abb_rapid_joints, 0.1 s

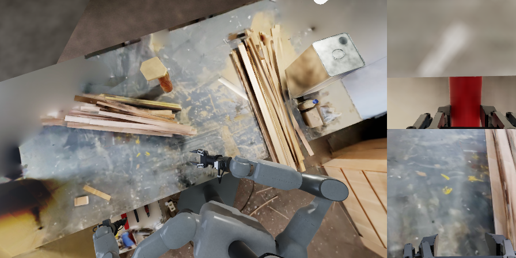R joints 36 73 -70 111 74 -28 -14, 277 282 236, -11 76 -64, 93 32 21, 58. L joints -30 52 124 -61 -64 15 34, -327 626 -140, 0 -1 -100, 63 -78 1, 34. Camera 278 267 1185, 17 6 -98, 31 -95 0
T_ROB_R: MoveAbsJ [36.5,72.9,-69.9,110.5,74.4,-28.1,-13.9], vmax, fine, tool0;
T_ROB_R: g_MoveTo 58.0;
T_ROB_L: MoveAbsJ [-30.0,51.6,123.9,-61.4,-63.9,14.9,33.9], vmax, fine, tool0;
T_ROB_L: g_MoveTo 34.1;

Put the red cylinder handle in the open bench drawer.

T_ROB_R: g_MoveTo 58.3;
T_ROB_L: MoveAbsJ [-30.8,51.6,124.4,-60.7,-63.8,14.8,33.9], vmax, fine, tool0;
T_ROB_L: g_MoveTo 0.0;
